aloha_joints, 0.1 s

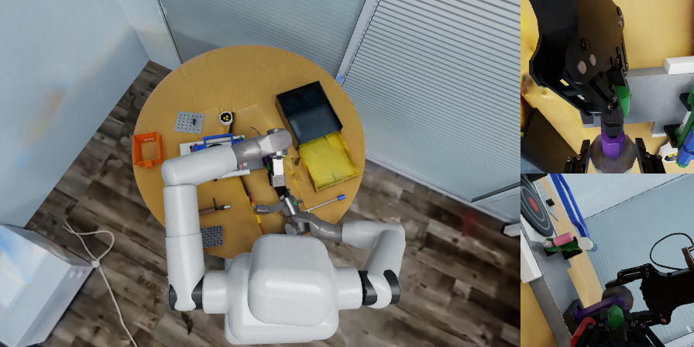R joints 34 33 -95 -96 -7 33 -56, 438 1 89, 92 38 9, 7 -39 92, 17. L joints -101 5 117 -74 7 -14 -66, 507 5 99, 30 10 -95, -12 99 7, 54. Camera 38 52 1227, 31 -1 -95, -2 -100 0
[-1.771, 0.081, 2.045, -1.285, 0.120, -0.239, -1.148, 0.77, 0.601, 0.579, -1.666, -1.676, -0.129, 0.579, -0.973, 0.24]

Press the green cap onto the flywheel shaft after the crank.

[-1.764, 0.075, 2.032, -1.294, 0.101, -0.254, -1.143, 0.19, 0.615, 0.575, -1.648, -1.661, -0.117, 0.586, -0.966, 0.00]
